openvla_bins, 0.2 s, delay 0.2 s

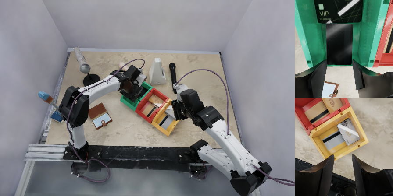R 160 71 854, -25 -14 96, 92 -34 19, 40. L -99 -3 1004, 19 22 96, 79 54 -28, 53. Camera 950, 1 -48 -88

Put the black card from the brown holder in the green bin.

128 128 128 128 128 128 116 128 130 132 128 128 128 103
